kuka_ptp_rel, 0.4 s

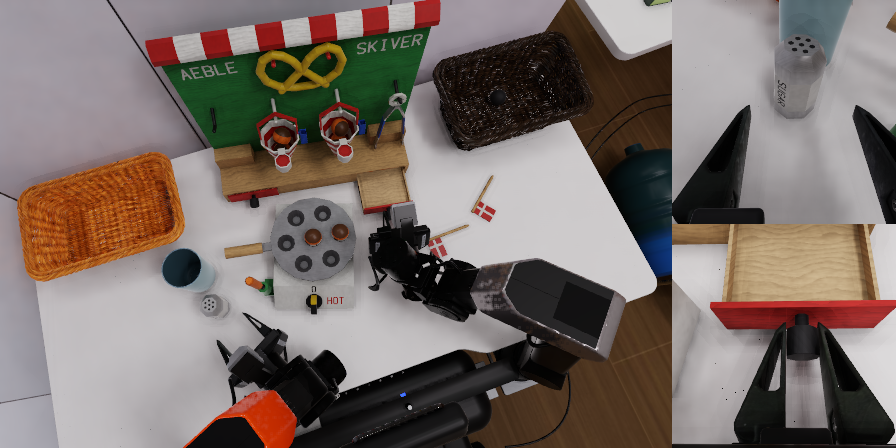R joints 42 111 -36 -34 -41 29, 355 -159 24, 87 -14 -48, -16 -99 -1, 18. L joints -65 113 -48 46 78 -116, 235 195 60, 85 46 -25, 48 -87 4, 63. Camera 158 28 845, 26 -9 -96, -33 -95 0

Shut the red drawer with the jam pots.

R: PTP_REL {A1 -5.90, A2 3.93, A3 -6.90, A4 0.29, A5 4.65, A6 -4.54}
R: GRIP(11.0)
L: GRIP(63.3)
